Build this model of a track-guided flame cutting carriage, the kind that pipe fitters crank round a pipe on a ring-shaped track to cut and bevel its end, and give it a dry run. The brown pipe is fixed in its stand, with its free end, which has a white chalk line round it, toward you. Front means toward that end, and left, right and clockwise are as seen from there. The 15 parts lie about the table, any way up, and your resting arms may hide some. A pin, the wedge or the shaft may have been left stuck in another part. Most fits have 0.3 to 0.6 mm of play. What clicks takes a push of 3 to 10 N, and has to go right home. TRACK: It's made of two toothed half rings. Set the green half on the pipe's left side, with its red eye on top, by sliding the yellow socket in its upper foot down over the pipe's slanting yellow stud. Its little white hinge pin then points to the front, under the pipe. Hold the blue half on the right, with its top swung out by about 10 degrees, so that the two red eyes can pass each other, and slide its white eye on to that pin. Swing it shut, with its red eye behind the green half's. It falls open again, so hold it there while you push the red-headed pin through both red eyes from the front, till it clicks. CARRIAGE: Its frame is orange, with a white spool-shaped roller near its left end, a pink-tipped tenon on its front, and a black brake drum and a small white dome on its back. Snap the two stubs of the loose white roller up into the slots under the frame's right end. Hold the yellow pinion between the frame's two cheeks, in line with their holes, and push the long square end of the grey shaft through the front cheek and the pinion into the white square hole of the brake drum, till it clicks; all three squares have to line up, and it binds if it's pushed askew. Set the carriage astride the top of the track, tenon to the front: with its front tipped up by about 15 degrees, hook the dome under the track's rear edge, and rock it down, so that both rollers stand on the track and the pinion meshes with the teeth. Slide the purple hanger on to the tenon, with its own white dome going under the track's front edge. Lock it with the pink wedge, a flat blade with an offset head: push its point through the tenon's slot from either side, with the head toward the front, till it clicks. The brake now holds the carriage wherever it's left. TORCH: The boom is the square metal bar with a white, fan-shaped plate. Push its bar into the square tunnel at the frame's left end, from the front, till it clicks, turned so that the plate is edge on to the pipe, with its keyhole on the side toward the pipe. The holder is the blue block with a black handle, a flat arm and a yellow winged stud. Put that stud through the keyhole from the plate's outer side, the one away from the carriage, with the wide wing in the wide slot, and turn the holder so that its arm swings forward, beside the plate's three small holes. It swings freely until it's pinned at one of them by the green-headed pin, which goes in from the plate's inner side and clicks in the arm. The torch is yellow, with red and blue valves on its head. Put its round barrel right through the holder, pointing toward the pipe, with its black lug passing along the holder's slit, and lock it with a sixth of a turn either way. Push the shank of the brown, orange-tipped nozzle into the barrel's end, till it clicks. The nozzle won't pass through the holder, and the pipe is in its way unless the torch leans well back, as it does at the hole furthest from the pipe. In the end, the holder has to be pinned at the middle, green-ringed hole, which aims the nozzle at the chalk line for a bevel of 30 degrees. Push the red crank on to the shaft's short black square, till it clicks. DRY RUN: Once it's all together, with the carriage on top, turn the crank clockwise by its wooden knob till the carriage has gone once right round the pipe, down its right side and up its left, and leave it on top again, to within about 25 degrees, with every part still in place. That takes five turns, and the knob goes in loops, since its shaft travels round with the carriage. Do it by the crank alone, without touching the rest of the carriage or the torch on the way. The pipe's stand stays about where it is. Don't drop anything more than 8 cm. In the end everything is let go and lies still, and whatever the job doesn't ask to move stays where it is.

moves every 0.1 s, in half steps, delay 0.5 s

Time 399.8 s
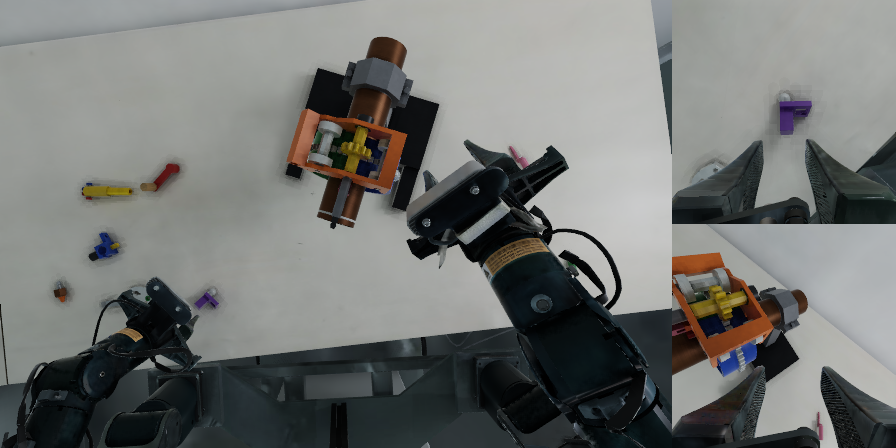C588 R533602272483565574574459554050 L428662213512598514572501431039

L513508507501498499500
L520514511503498497500
L518514510
L511520506
L506522503
L503520500
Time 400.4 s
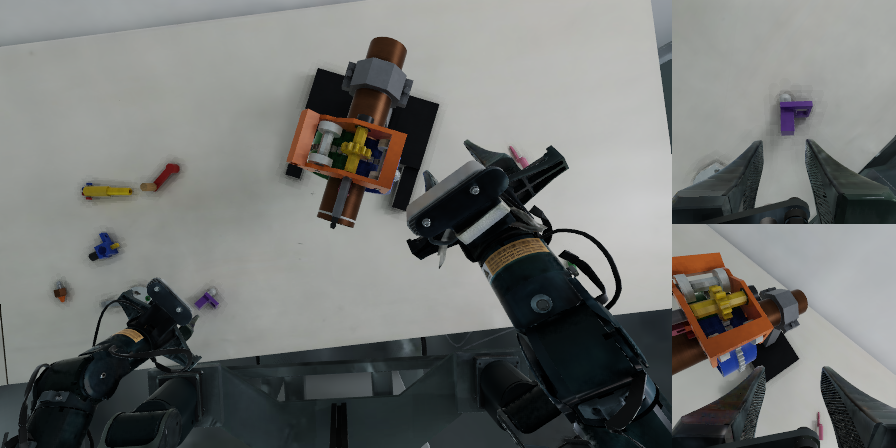C588 R533602272483565574574459554050 L428663213512598516572503430039

L503518500
L503518500
L504520501
L503516500
L503512500
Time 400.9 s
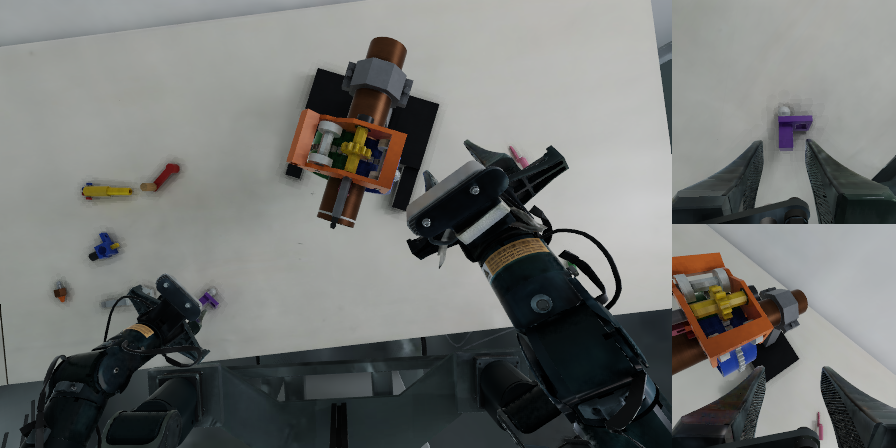C588 R533602272483565574574459554050 L430666215513598518572503431039

L501512499
L503512497
L503512497
L503508497
L500506497
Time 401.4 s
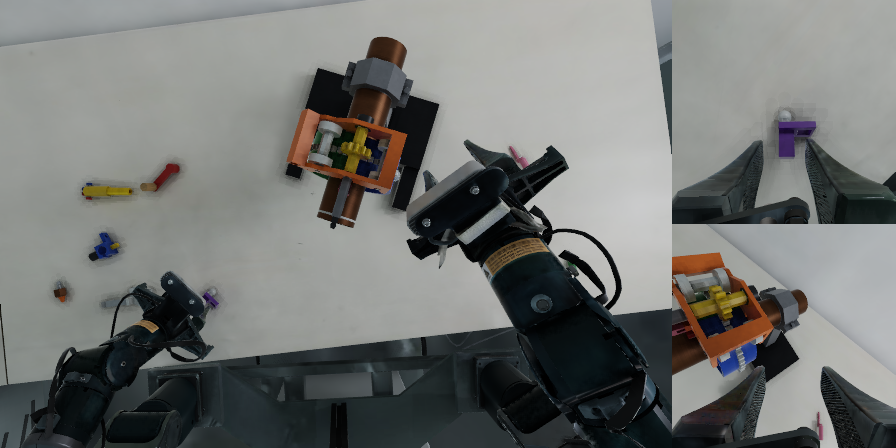C588 R533602272483565574574459554050 L430668216513598518573503431039

L500506497
L501506496
L500504497497500500461
L500504497497500500461
L501502499497500500476
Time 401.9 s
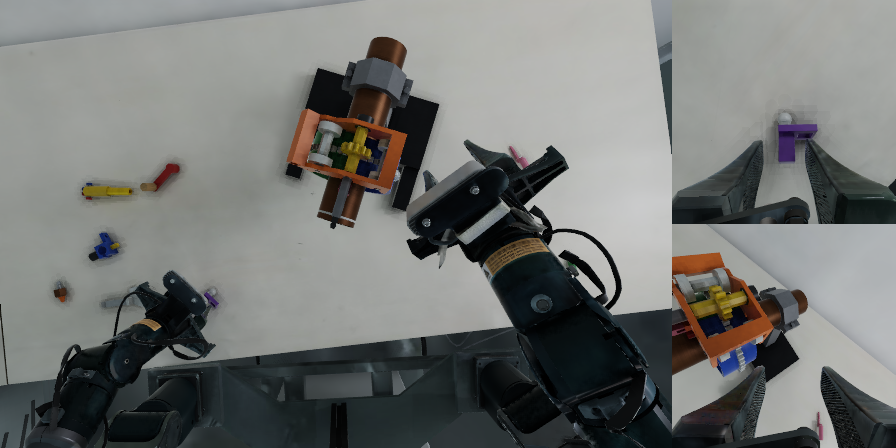C588 R533602272483565574574459554050 L431670216513598518573503431039

L501500499500500500487
L501500499500500500488
L501502499500502500488
hold
hold
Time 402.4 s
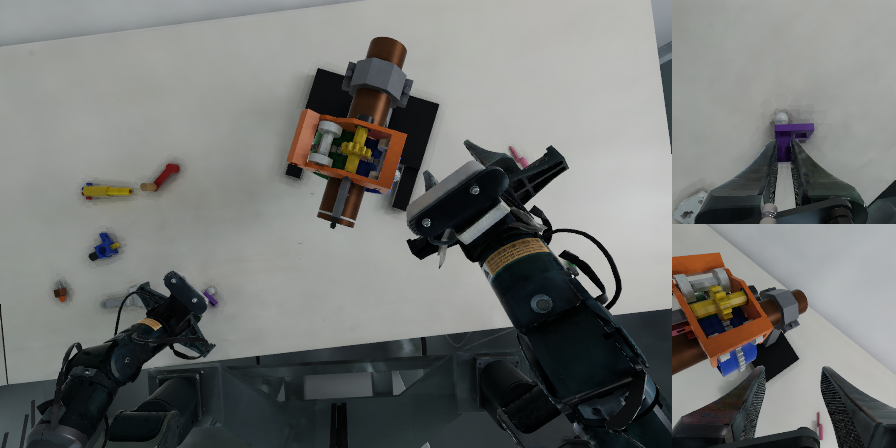C588 R533602272483565574574459554050 L431670216513598517572503431014

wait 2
L499484499
L499470499
L499458499499498499490
L497448503
L494458503497482497490
L492470497493466493490
L492480494490456490490
L493484496492454489490
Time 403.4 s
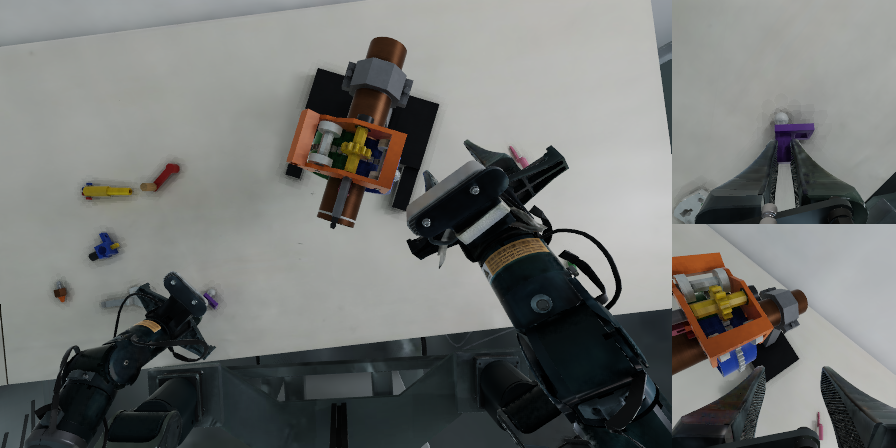C588 R533602272483565574574459554050 L431669215513598517572502431013

L497484500492452489490
L500486503492450486490
L501486504490450484490
L503486506489450486490
L503488506489450486490
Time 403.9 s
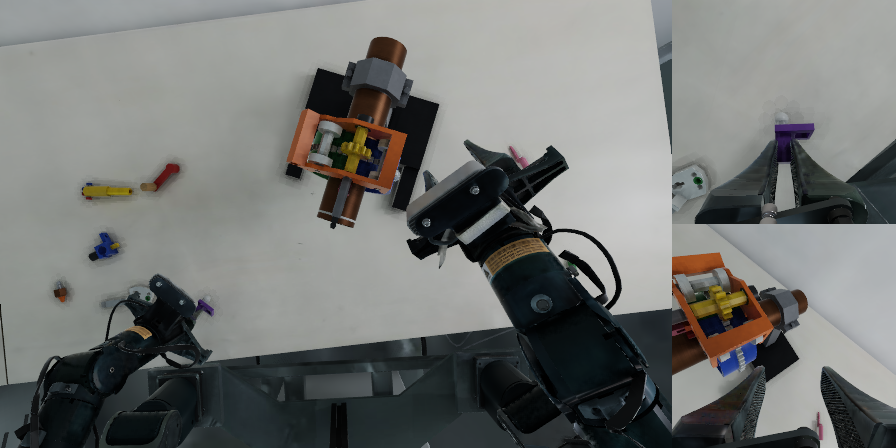C588 R533602272483565574574459554050 L431664212515598512582495443013

L503490506487450487490
L504490507486452486490
L504490507486452486490
L506488508486452486490
L504488510486452486490
